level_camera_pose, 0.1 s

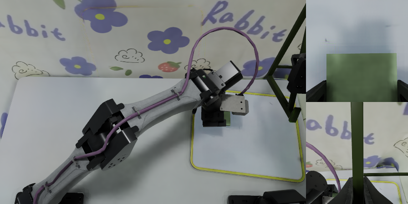R 299 388 248, 5 58 82, 100 0 -6, 9. L 207 681 231, 45 89 -3, -10 1 -99, 75. Camera 715, -1 93 37, 100 2 0
R575597312505558582600500494009 L552670308545589497490501401075

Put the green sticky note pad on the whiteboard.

R575597312505558581600500494000 L553673306545589494488500401035
